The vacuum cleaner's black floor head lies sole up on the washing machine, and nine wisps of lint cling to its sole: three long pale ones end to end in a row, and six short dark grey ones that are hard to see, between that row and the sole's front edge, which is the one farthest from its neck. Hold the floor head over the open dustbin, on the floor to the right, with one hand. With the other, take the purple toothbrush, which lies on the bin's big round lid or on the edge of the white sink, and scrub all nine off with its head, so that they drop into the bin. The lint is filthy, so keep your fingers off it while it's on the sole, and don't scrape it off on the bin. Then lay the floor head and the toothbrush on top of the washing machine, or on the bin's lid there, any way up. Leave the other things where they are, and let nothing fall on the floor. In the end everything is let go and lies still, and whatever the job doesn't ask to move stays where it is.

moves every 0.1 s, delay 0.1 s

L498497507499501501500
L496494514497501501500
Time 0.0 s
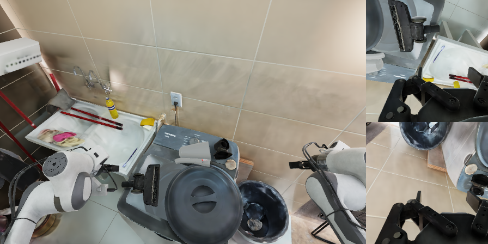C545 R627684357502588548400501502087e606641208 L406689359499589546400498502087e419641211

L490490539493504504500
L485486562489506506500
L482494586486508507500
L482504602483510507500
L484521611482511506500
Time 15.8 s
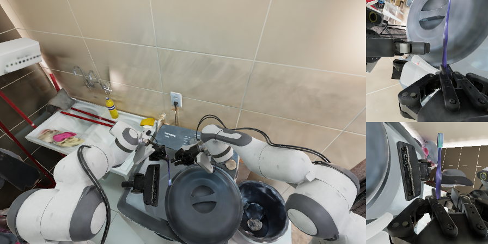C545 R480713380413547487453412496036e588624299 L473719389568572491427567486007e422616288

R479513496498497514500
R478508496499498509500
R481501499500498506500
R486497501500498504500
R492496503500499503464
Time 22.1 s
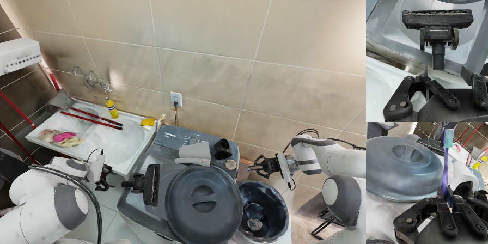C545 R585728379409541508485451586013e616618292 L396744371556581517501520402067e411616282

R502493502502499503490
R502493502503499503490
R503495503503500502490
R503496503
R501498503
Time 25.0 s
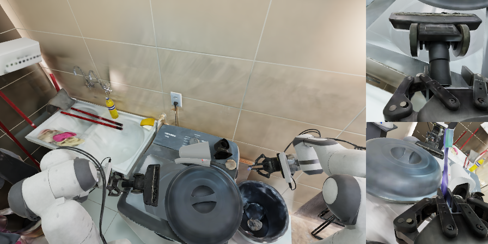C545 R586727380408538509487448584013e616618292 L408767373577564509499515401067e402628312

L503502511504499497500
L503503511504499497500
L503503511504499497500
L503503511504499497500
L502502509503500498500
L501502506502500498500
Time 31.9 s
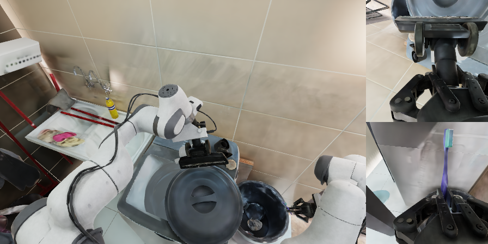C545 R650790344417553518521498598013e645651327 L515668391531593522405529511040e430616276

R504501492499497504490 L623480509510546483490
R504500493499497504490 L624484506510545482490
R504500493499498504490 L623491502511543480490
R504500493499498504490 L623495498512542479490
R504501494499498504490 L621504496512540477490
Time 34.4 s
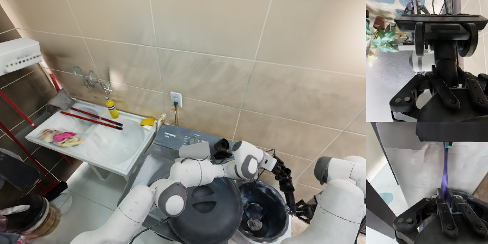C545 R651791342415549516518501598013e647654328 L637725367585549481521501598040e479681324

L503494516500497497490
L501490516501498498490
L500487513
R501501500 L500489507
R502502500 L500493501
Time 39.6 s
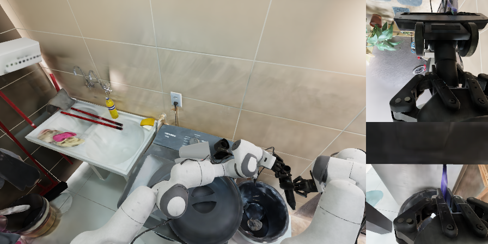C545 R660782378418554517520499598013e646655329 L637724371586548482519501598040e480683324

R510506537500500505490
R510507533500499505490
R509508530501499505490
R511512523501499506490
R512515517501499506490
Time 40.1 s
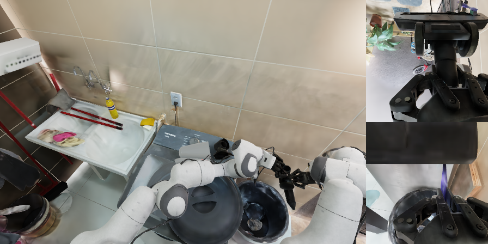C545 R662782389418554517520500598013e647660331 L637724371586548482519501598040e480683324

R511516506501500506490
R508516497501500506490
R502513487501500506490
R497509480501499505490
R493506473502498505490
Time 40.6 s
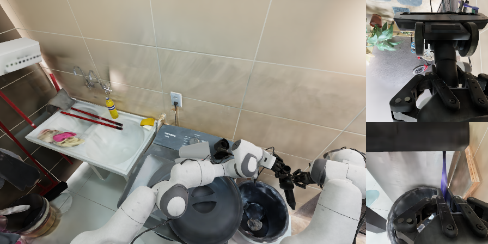C545 R666786389417554518522501598013e650664332 L637724371586548482519501598040e480683324

R490504466502498505490
R489502461502497504490
R488499458503497503490
R488496458503498503490
R487494458503498502490
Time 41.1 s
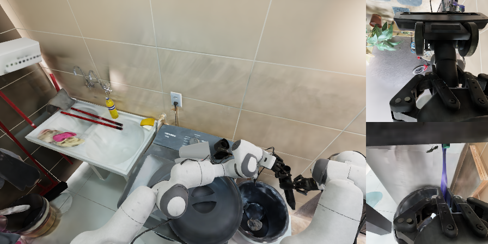C545 R664788379416552517522502598013e651663331 L637724371586548483519501598040e480683324

R487494458503498502490
R487495459503498501490
R487496460503498501490
R487496461503498500490
R488498463503498500490
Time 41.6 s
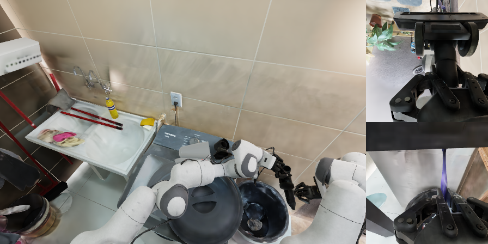C545 R661786366415551517521503598013e650657328 L637724371586548483519501598040e480683324

R490498465503498500490
R489503472503499500490
R488507477503499500490
R488510484503498500490
R489512489503498500490
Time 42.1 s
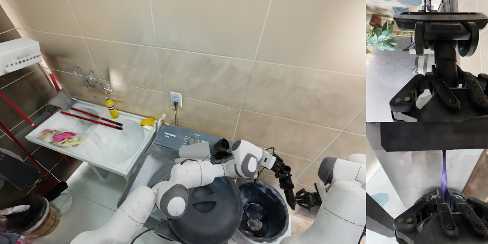C545 R657787356416551517521503598013e649654326 L637724371586548483519501598040e480683324

R492509494503498500490
R495506497503499501490
R498505498503499501490
R499504498503499500490
R499504498503499500490
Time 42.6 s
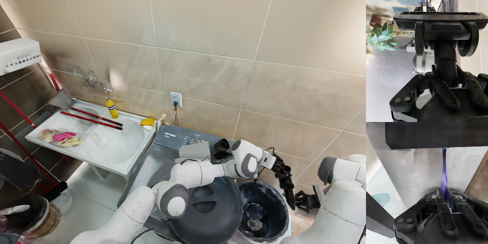C545 R655788355415551517521503598013e649654326 L637724371586548483519501598040e480683324

R499504498503499500490
R499504499
R500504499
R501503500
R501503501
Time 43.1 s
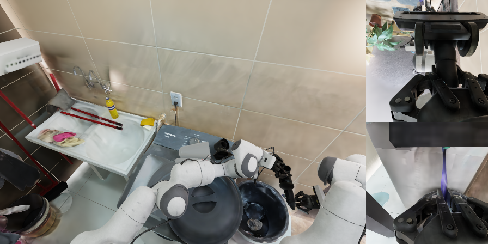C545 R655789354415550517520500598013e649654326 L637724371586548483519501598040e480683324

R502502501
R502501501
R502501501
R502500501
R502500501
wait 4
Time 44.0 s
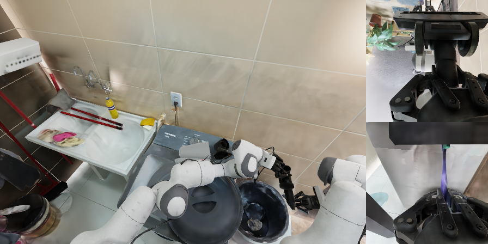C545 R655789354415550518520500598013e650655326 L637724371586548483519501598040e480683324

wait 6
R495506500501500504490 L495489500498499501490
R490512500502500507490 L491479500497498502490
R475513504501497510490 L476448502493495505490
R462512508499494512490 L461422502489493509490
R454498512497490509490 L442406503486489515490
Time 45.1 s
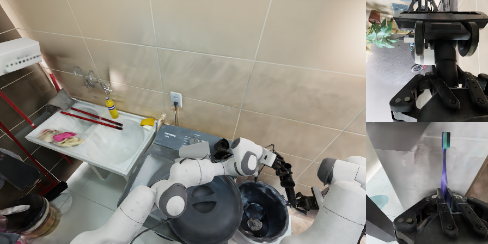C545 R651792354413546517519501598013e650657327 L636716373587546483517504599040e478679324

R452484516494487504490 L427405502484487520490
R454471515492486499490 L410420506482482525490
R455461513490485496490 L398435511481478528490
R455454509490485494490 L387454517480472530490
R454451504491485493490 L379466521479468531490
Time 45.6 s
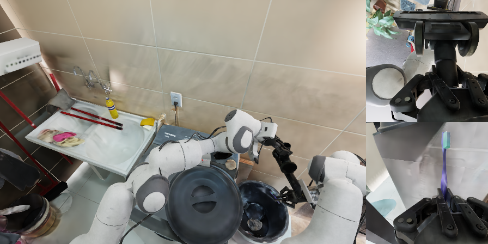C545 R634787362410543499502507600013e642655331 L613673376581557487496528596040e461647319

R454450498491486491490 L372479523479463531490
R454452495492487490490 L368487524480459530490
R455453492493487489490 L364496524480455528490
R455454490493488488490 L362503523481452526490
R456455488494488487490 L359511521482449524490
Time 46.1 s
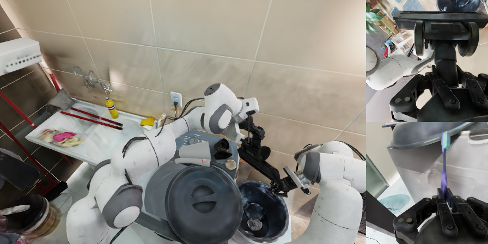C545 R620773365415549481487515598013e629643327 L579660383565576500454540579040e445628306

R456455487495488486490 L357517519483448522490
R456455486497487486490 L356523516484446520490
R457455485498487485490 L354528513485444519490
R458455483499488484490 L354533507486443517490
R458456482500488484490 L354536502487442516490
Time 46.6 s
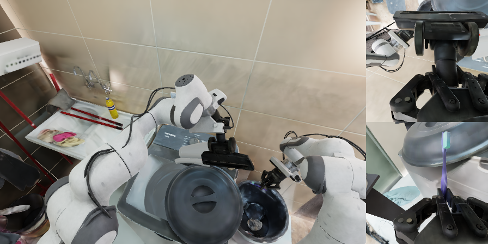C545 R604758364427559465473522594013e618630315 L536659389545588514413539531040e433617287

R459457480501488484490 L355540495488440514490
R459458479502488483490 L356542490489439513490
R460460478504488482490 L358547483491439511490
R460461477505488482490 L359550477492438509490
R459463475508487482490 L362556471493438508490
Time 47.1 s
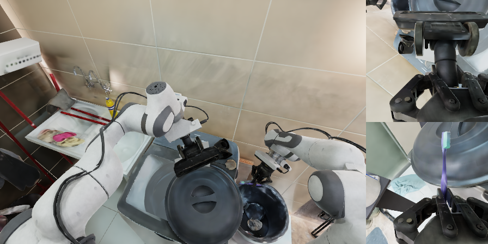C545 R588743362445571455461527588013e611621299 L493668389522595522411529465040e427615267

R459465474509487481490 L365559466494437507490
R458469473512487481490 L371566461496437505490
R458473472515487481490 L376571459497437504490
R457480470518486481490 L385581458499440504490
R457486468521486481490 L392589458500442504490
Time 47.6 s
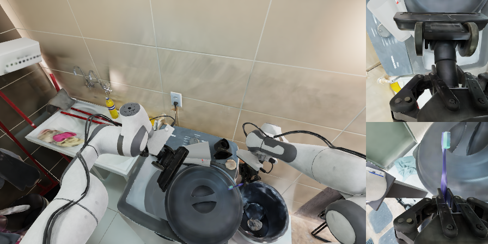C545 R569729355473587458450525583013e608615279 L451689378502598520461519410040e428618249

R457497466524486483490 L414596465500455503490
R458504465526487485490 L433600472501466503490
R462514465527488488490 L452590479500479501490
R466520465527488491490 L464580484500486499490
R471528467526489494490 L469565489500491495490
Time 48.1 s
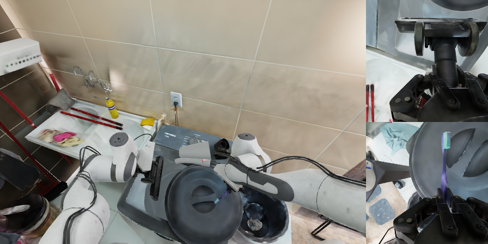C545 R550730345494598483438510578013e608615263 L433719371496598520494519402040e431619246

R476533469525490496490 L470554492499493492490
R485536475520492497490 L465549493499496487490
R492538481515494498490 L460547494498499483490
R499535488510497499490 L456552495498501475490
R502534493507498499490 L453558495497503470490
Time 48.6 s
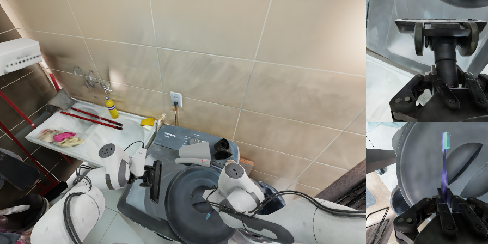C545 R541742337498600505431495572013e608615256 L426733373512597520499520402040e426617256

R502531496504499499490 L454566497497504465490
R502529497 L456572500497505463490
R502525499 L466576502496506463490
R503522500 L473578504495507464490
R503519499 L480571504495506471490
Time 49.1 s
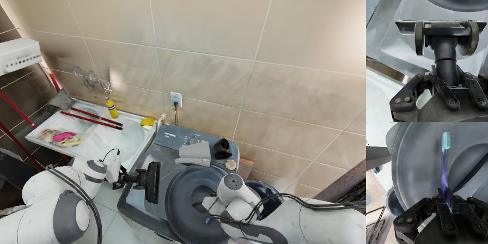C545 R541752336498600508431493572013e604615261 L413752375560578519501522403040e412618286

R503518499 L484563502495505476490
R503514498 L490548497495503483490
R503511498 L493533492495501487490
R504507498 L495519488496499492490
R504505498 L496509485497498494490
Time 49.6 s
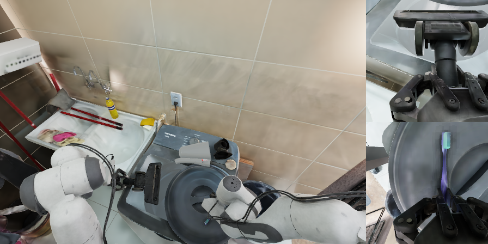C545 R541756336498600508431493572013e602615266 L410767379576564512498520402040e407629315

R504503498 L495507484497497497490
R504503498 L495507484497497498490
R504503498 L495507483497496498490
R504503498 L495507483496496498490
R503502499 L495507484497497498490
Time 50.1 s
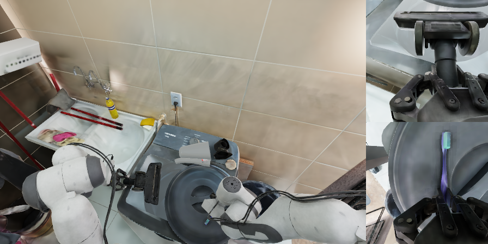C545 R541757336498600509430492571013e601615266 L410768379577562513499520402040e406630317

R502500499 L496506484497498499490
R502500499 L499504487
L502502491
L503500495
L503499497
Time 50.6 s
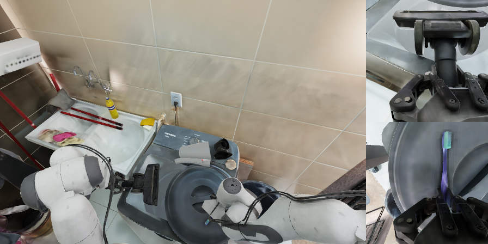C545 R542757336498600509430492571013e601615266 L408769376578562514503518402040e405631317

L503499498
L503499498
L503499498
L502498498
L500498499
L500498500
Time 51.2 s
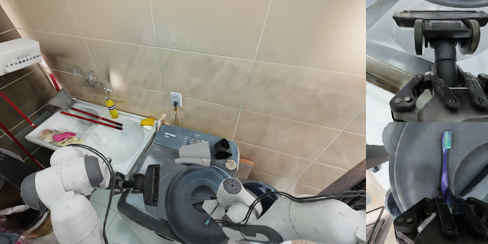C545 R542757336499600509430492571013e601615266 L409769376578562512501518402040e405630317

hold
hold
hold
hold
hold
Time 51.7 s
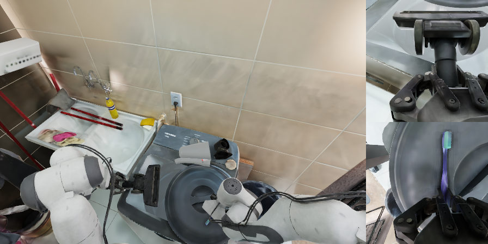C545 R542757336499600510430492571013e602615266 L409769375577562512501518402040e405630317

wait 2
R499500500500500500523 L499499500499499500524
R499500500500500500523 L499499500499499500524
R499500500500500500523 L499499500499499500524
R499500500500500500514 L499500500500500500517
R500500500500500500505 L498500500500500500508
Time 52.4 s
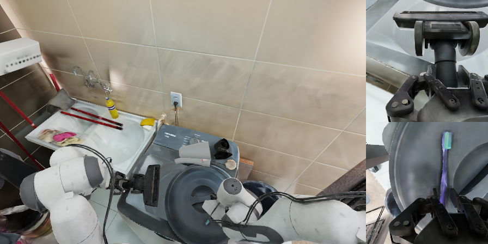C545 R542757336499600510430492571036e602615265 L409769375577562512501518402064e405630316

hold
hold
hold
hold
hold
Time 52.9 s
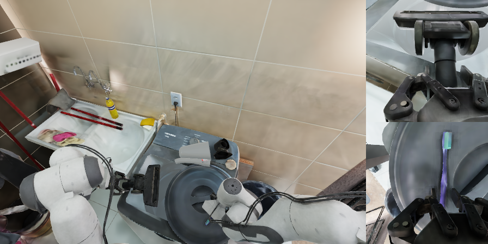C545 R542757336498600510430492571036e603615263 L409769375577562512501518402064e405629315

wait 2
R500492500 L495496500
R500484499 L490492499
R500462496 L479477497500499502500
R499442492 L470462496500499503500
R495426488501500499540 L472446495501498509524
R492417484502499499540 L478435494501497513524
R493431483502498499540 L487430492502496517521
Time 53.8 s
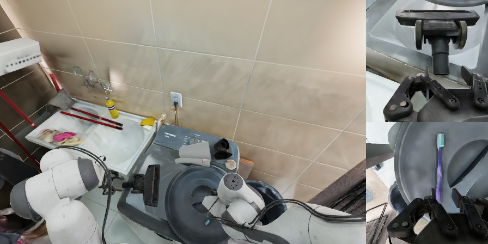C545 R542739336502599512431492572047e609617251 L398758373572569511499516401076e406624305

R494448484501499500540 L494429489503495520512
R495471487499499500530 L500443488503495517500
R495488490497500501521 L503456488503496513500
R494497492496500501512 L504476491503497507500
R493500492496500501500 L504490494502498504500
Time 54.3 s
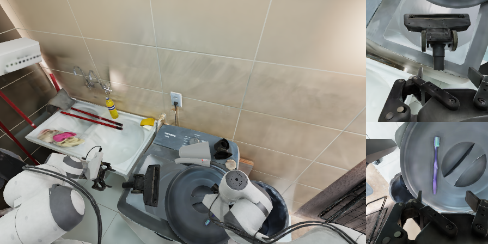C545 R542726334503599517431490571087e615620239 L395737370557581515499518402088e410616280

R493501493496500501500 L503500498
R493500493496500502500 L502503500
R493500494496499502500 L501503501
R494500496497499501500 L501502502
R496500498 L501501502
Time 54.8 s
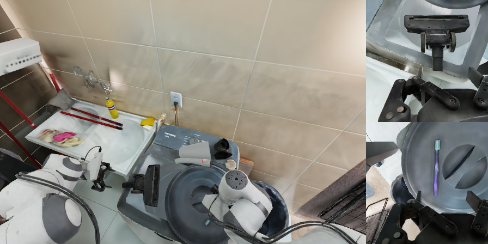C545 R541726332502599514431491572087e616620239 L396737370556582516500519402088e410615275

R498501500
hold
hold
hold
hold
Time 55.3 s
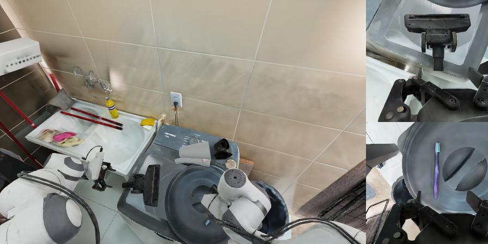C545 R540726332502599513431492572087e615620241 L396737370555582516500519402088e410615275

hold
hold
hold
hold
hold
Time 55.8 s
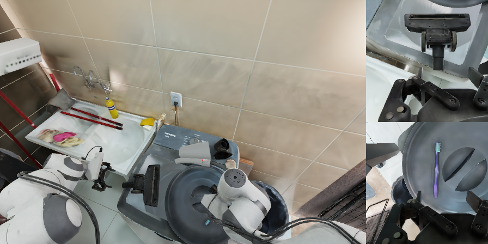C545 R540726332502599512430492571087e615620241 L396737370555582516500519402088e410615275

hold
hold
hold
hold
hold
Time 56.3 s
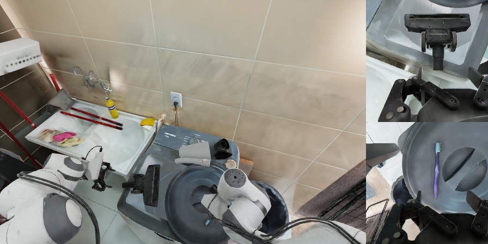C545 R540726332502599512430492571087e615620241 L396737370555582516500519402088e410615275

hold
hold
hold
hold
hold
